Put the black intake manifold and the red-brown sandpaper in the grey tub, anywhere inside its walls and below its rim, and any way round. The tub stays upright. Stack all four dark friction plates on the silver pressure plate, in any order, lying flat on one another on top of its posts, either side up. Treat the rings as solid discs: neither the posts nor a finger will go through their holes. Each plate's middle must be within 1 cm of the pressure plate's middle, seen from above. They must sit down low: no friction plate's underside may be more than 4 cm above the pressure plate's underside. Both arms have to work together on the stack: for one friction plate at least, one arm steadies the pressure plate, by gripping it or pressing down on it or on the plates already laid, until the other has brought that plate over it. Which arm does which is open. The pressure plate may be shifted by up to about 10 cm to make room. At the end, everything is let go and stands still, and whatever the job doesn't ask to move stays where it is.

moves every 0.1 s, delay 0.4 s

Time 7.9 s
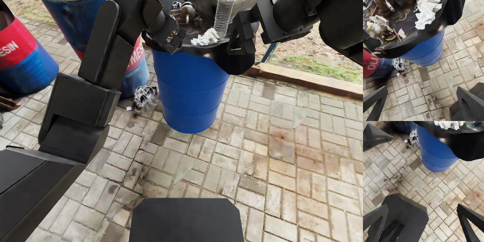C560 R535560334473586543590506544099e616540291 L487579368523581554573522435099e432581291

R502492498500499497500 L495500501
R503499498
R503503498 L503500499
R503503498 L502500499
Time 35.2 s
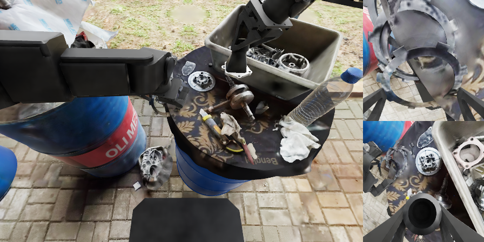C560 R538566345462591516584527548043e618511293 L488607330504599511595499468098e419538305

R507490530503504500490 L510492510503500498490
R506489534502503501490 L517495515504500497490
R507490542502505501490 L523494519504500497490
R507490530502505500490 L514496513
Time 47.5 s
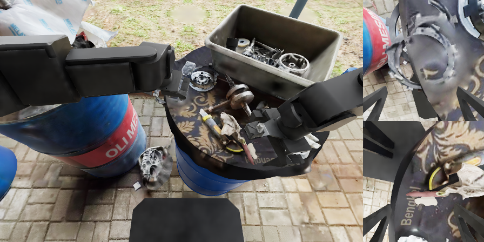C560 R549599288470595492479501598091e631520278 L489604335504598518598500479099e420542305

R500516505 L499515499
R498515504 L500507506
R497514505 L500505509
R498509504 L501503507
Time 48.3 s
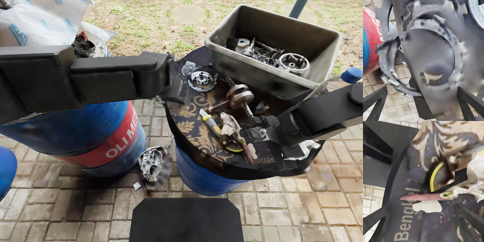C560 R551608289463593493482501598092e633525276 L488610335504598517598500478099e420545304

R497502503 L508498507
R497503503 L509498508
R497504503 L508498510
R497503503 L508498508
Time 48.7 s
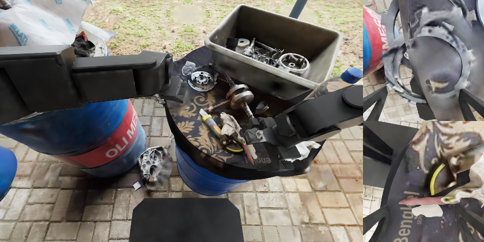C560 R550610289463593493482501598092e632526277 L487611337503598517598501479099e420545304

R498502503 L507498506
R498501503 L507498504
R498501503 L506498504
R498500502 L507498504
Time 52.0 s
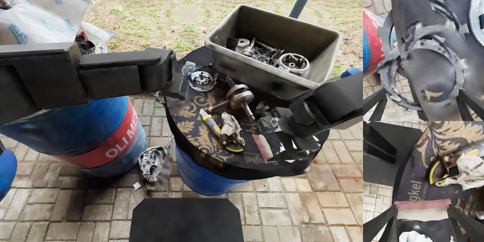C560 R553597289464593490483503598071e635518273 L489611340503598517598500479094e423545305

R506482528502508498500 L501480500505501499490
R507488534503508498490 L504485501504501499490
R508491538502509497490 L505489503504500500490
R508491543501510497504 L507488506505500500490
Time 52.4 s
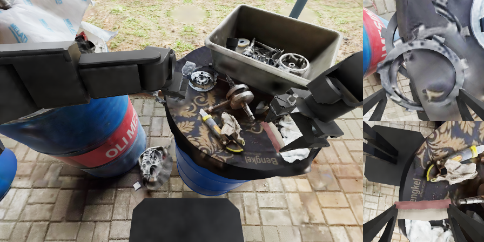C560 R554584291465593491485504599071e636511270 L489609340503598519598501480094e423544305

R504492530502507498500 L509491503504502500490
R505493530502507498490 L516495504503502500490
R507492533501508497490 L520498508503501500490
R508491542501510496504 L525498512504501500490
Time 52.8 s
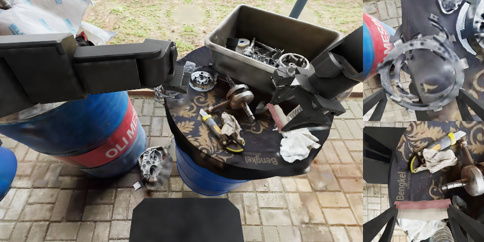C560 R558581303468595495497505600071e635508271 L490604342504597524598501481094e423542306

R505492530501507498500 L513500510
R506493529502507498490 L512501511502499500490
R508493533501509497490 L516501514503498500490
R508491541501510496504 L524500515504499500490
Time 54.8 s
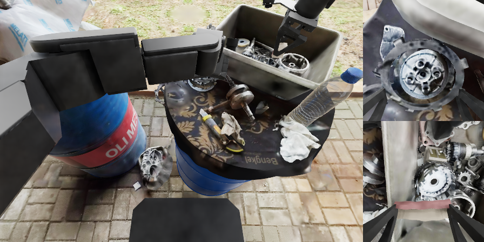C560 R572575358488599505549502587071e616503293 L519601356506592538598502480094e450544312

R502494510500502498500 L500506498
R500492510501502500490 L499507498
R501494510501502499490 L500507498
R500494507501502500504 L500504498
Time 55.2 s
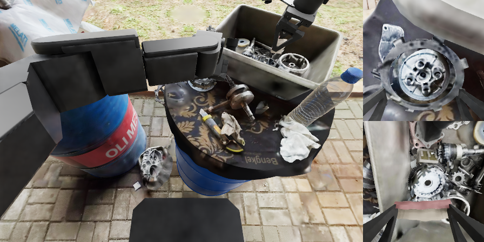C560 R573576362489599505552502585071e613503296 L519602356506592538598502480094e451545312

R498495504 L500502499
R498496502501500500490 L500502499
R498496502e497494501 L500502499
R498495501500499500504 L500502499
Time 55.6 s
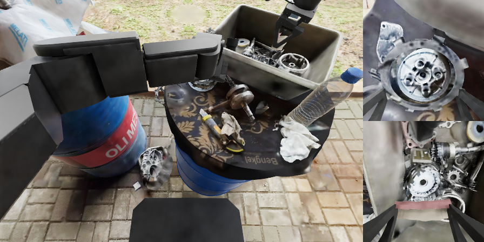C560 R574575365491599505555501584071e610502297 L519604356505593537598502480094e451546312

R498495501
R498496502501500500490
R499498501
R499498500500500500504
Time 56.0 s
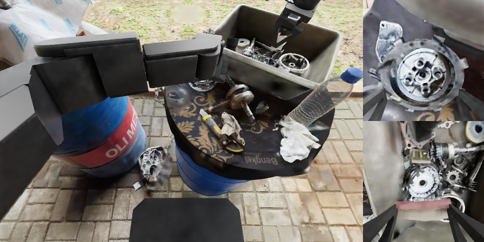C560 R574575365491599505555501583071e610502298 L519604355506593537598502480094e451546312

hold
R500499500500500500490
hold
R500500500500500500504
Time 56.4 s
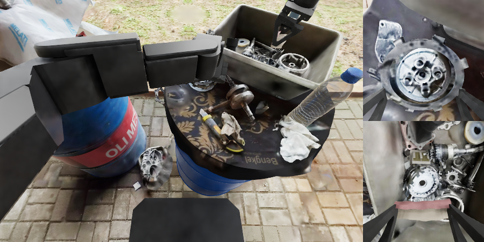C560 R573574365491599505555501583071e609501298 L519604355505593537598502480094e451546312

hold
R500500500500500500490
L500499500500500500514
R499499500500500500504 L499499500500500500507
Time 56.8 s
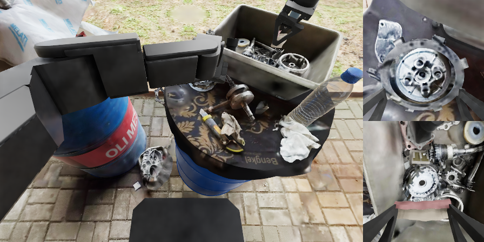C560 R573574366491599505555500583071e609501298 L519604355505593537598502480094e451546312

L500499500500500500506
R500500500500500500490
hold
R500500500500500500504
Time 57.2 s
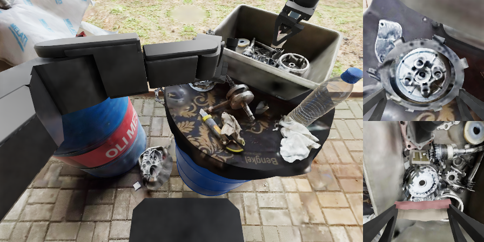C560 R573574366491599505555500583071e609501298 L519604355505593537598502480096e451546312

L498493494
R500500499500500500490 L496487489
R500515500 L494477492498505495500
R501529501500500500504 L489469500496507492500
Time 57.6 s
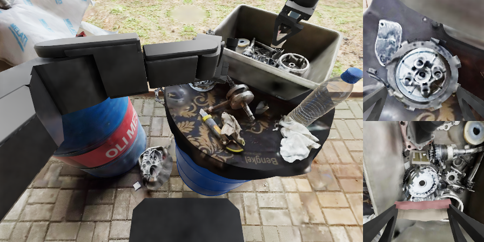C560 R573574366491599505555500584071e609501298 L519604355505593537598502480099e451546312

R502534498 L479471508497502493500
R502541496497500499490 L478474518498503492500
R502539498 L481479520495506490500
R502536499498501499504 L474480527496502492500
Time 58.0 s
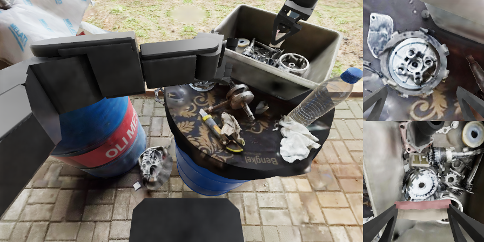C560 R572575367490599508555499584071e609501298 L520601351511594532597497475099e448545312

R503534497 L469481533495500493500
R503530498499500499490 L470482533495502493500
R503527498 L469483535496500494500
R503520497498501499504 L474489525497498496500
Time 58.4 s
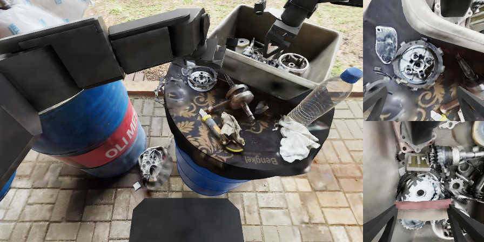C560 R572587367490599507555500584071e607507301 L516592355527593524592482466099e437542311

R502516497 L479491521498498497500
R502513497499500499490 L482491517497500497500
R502514497 L481489520498499497500
R502514496498500500504 L482489518498499497500
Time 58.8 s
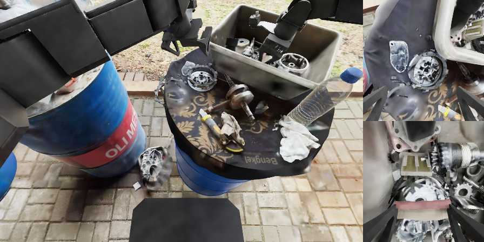C560 R572596367490599507555500584071e605512302 L509586365538591516588470462099e431539310

R503513496 L484492514498498498500
R503511497499501499490 L485494512499498499500
R502510497 L488493510499499498500
R501511496498500499504 L489492510
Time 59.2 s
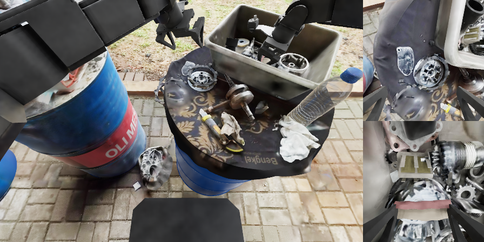C560 R572598367490599507555500584071e604513303 L506583370543590511585464461099e430538310

R501512495 L488492510500499499500e497487501
R501511496499500499490 L490492509499500498500e497486502
R502509496 L487495509
R502508495498500500504 L488499506
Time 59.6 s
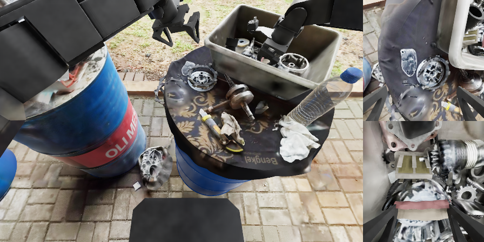C560 R572599368490599507555500583071e604514303 L503583373546589508583461461099e430536310

R502508496 L491501502
R502508496499500499490 L492500502
R501506497 L492500502
R500502498499500500504 L492500502
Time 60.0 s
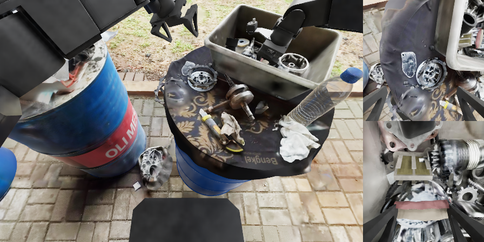C560 R572600368491599507555499583071e603515304 L503580375549587507582457461099e430534311

R501501499 L492499502
R500501499500500500490 L494498502
L498498501
R500499499500500501504
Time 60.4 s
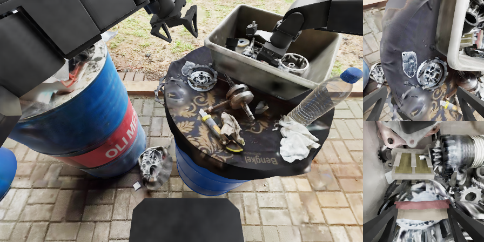C560 R573602367491599506555500583071e603515304 L502580375548587507582458461099e430534311

R501500500
R501499500500500500490
R500499500500500500523 L501499500500500500460
R500499500500500500524 L500499500500500500460
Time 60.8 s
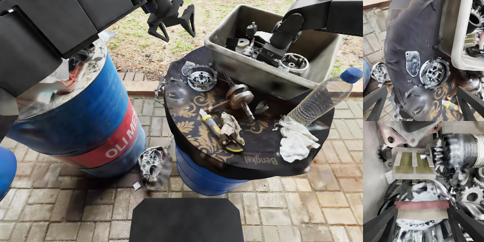C560 R573602367491599506555500583071e603516304 L501580375548588508583458462099e429533310

R501499500500500500516 L501499500501500500460
L501499500501500500460
L500499499500501500460
L499500500500500501468
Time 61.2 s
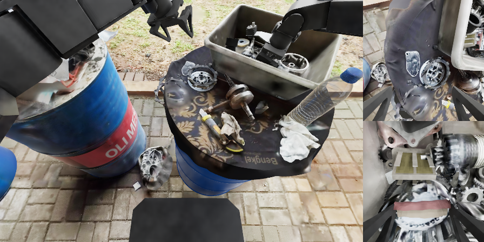C560 R573602367491599506555500583084e603516304 L501580375548588508583458462075e429533310

L500499500500500500488
hold
hold
hold
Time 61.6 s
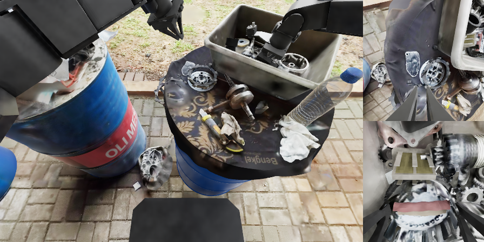C560 R573602367491599506555500583092e603516304 L501580375548588508583459462006e429533310

R500488500
R500477500
R499465501
R500454504
R500455505
R498456502
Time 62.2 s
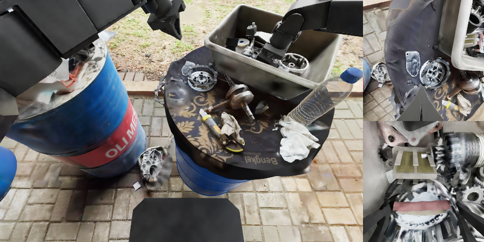C560 R573602366492600504555501583092e604515303 L501580375547588508583459462000e429533310

R496456499 Le500492501
R496461500502501501500 Le500491501
R488472491504509503500 L496500502
R481482480505516504500 L498501501
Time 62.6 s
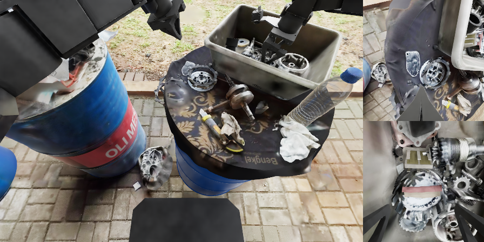C560 R573589366493600503555501584092e606508301 L501580375547588508583459462000e429533310

R475489467504513504500
R470490466504512504500
R475491476502505504500
R479491479502504503500
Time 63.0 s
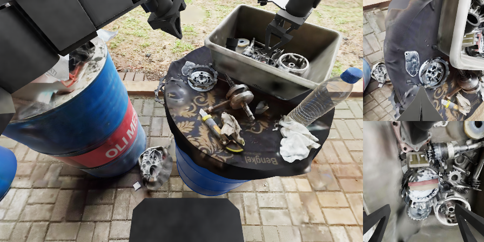C560 R571579364493599508566499575092e610502298 L501580375548588508582459461000e429531311

R484491484504511503500
R482491479503508503500
R487491486502503502500 Le500492501
R489491490502502502500 Le500492501
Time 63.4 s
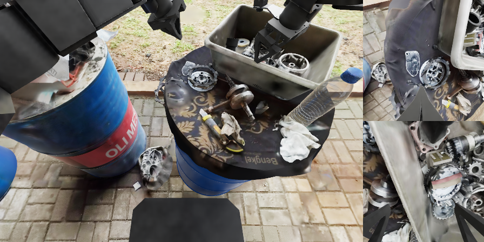C560 R563578353491599512578499563092e616501293 L501580375547588507582459461000e429531311

R492491492503506502500 L497498502
R491492490503505502500
R492493491502503502500
R493494493501502501500
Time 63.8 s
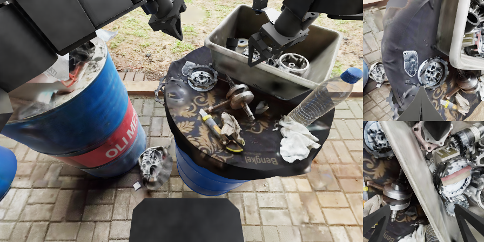C560 R558578348490598516585500553092e617501292 L501580375548587507582458462000e429530311

R495494494501503501500
R493495494501503501500
R492495493501503502500
R493495495
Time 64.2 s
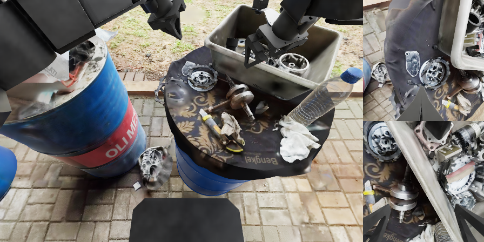C560 R556577345490598519588499547092e617501292 L501580375547588508582459461000e429530311

R495495497
R498497499
R498497500
R498497500
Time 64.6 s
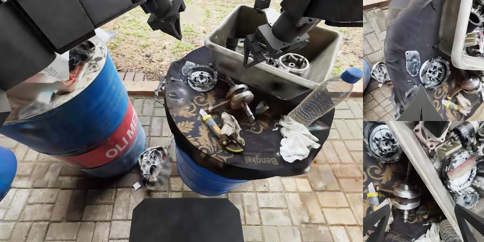C560 R554576343491597521591500542092e617501292 L501580375548588507582458462000e429530311

R498497500
R499497500
R500498500
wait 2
R486503496500502499507
R472507492499503499507
R459509487498500500500
R459513485498500500500
R463513486498501500500
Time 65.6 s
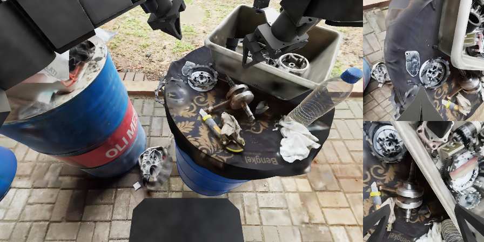C560 R554576343491597522592500539094e616501293 L501580375548588507582458462000e429529311

R463512487498502500500
R462511487498502500500
R462512487498501500500
R463512487498501501500
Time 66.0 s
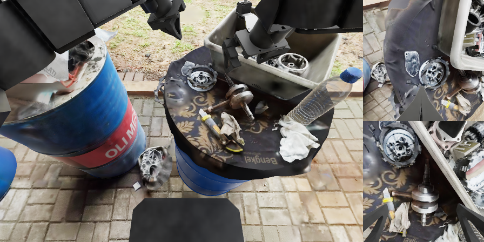C560 R541579339493597522594499534098e607503300 L501580375548588507582458462000e429529311

R464512487497502501500
R464512489498503500500
R464512490498503500500
R464513491498503500500
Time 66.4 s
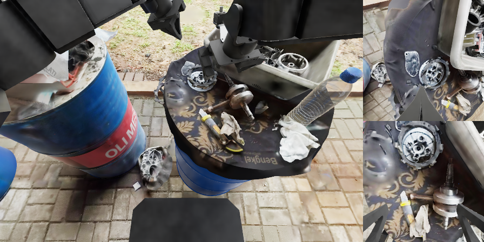C560 R527582335494598521595499530098e595509307 L501580375548588507582458462000e429529311

R466514494498505500500
R466514494498504500500
R468519499497506500500
R473523505497509500500
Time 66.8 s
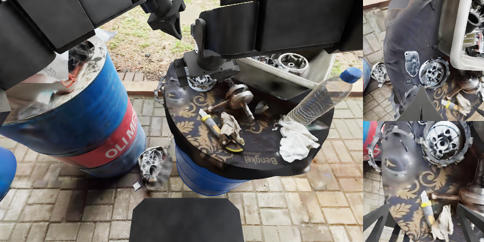C560 R513586330495598519596500526098e582516313 L501580375548588507582458462000e429529311

R477524507497510499500
R486516505497506499500
R490513507499504500500
R494514510500504500500
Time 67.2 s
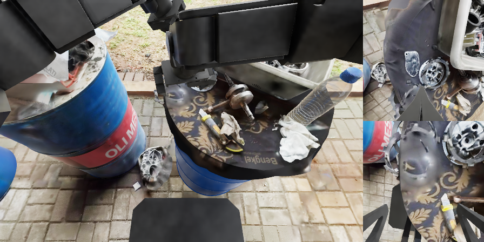C560 R501591329496598518598500520098e569523315 L501580375548588507582458462000e429529311

R493517506498504499500
R492514505499503499500
R494511506
R497511505
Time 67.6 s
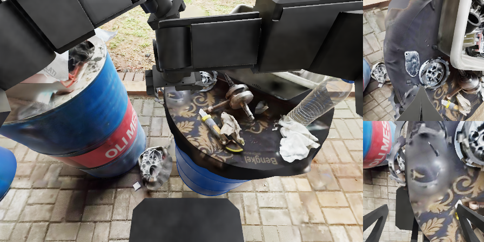C560 R495597331498599515599500512098e562529315 L501580375548588507582458462000e429529311

R498510504500502499500
R497510503
R496511503499502499500
R497509503
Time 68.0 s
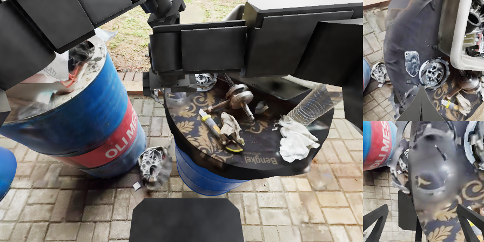C560 R492601333498599514600501509098e558532315 L501580375548588507582458462000e429529311

R499507503
R500505501
R500505500
R500504500
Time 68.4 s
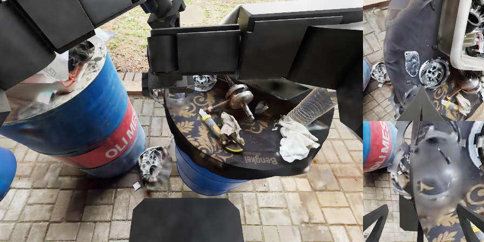C560 R491603334498599514600501507098e557533315 L501580375548588507582458462000e429529311

R500504500
R500504500
R500504499
R501502499
hold
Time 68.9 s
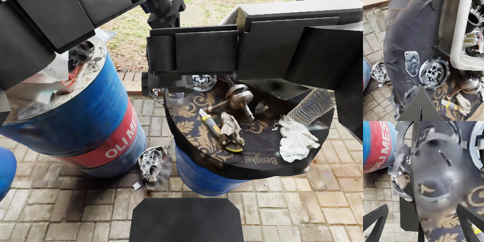C560 R491604335498599514600501507098e556534315 L501580375548588507582458462000e429529311

hold
hold
R498508501
R496515502
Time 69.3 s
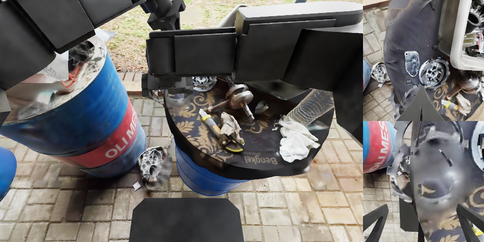C560 R491605334499599514600500507098e555535315 L501580375548588507582458462000e429529311

R497513500
R500508501
R500504503
R501504505
R500504506
R500501509
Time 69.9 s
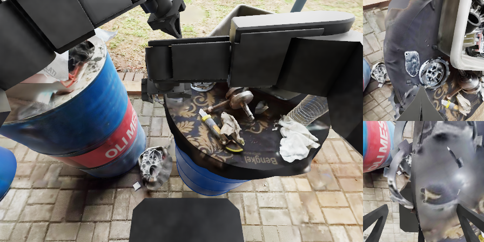C560 R490609334499599513600500507098e554537314 L501580375548588507582458462000e429529311

R500499510
R501498511
R501496509
R501497510
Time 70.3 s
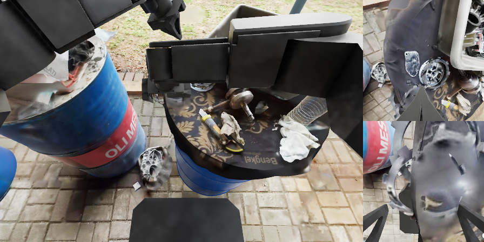C560 R489611336499599513600500507098e554538314 L501580375548588507582458462000e429529311

R501497512
R502498515
R503498513
R505498511503502499500
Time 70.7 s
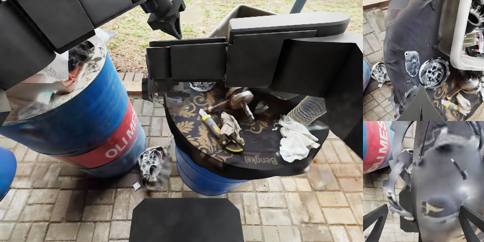C560 R489612337499599511600501507099e553537314 L501580375548588507582458462000e429529311

R505498509
R505497507e501492502
R504496506e501491502
R505497506
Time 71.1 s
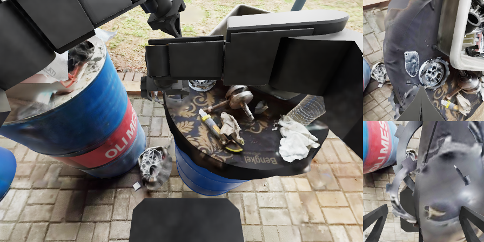C560 R488612339498599511600501508099e552537314 L501580375548588507582458462000e429529311

R503498504
R502498504
R502498503
R501497502
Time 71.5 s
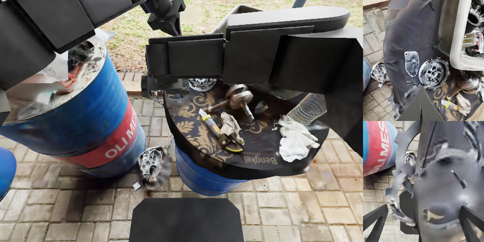C560 R488612340498599513600501507099e551536314 L501580375548588507582458462000e429529311

R499497500
R498497500
R499498499
hold
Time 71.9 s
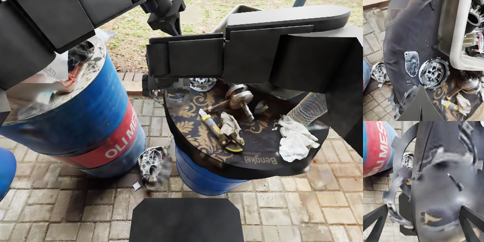C560 R489612341499599514600500507099e551536314 L501580375548588507582458462000e429529311

hold
R498499499
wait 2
R500499500500500501476
R500499500500500501476
R500500500499500500487
R501500500499500500488
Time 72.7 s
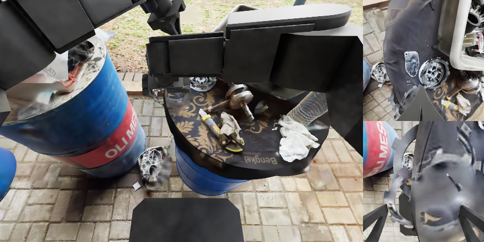C560 R489612341499599514600500506099e551535314 L501580375548588507582458462000e429529311

R500499500500500500488
hold
hold
hold
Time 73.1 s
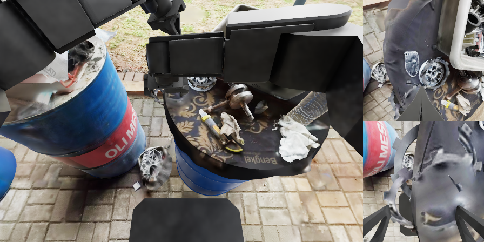C560 R489611341499599514600500507089e551535314 L501580375548588507582458462000e429529311

hold
R501487498505498501490
R501475496509496503490
R504471491509494505490 L510508493496501495500
R508472491510494505490 L520516486491502491500
R520480488509495504490 L522524483488501489500
R527485487507495504490 L527527481487502488500
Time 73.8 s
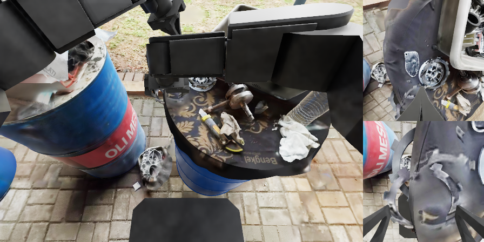C560 R490610341499598518600500507089e553535315 L501580375548588507582458462000e429530311

R520492489503496503490 L519517487492502493500
R521495489503497502490 L517514490493501493500
R525494488506497503490 L521514488491501490500
R523495487504497503490 L519514489492501492500
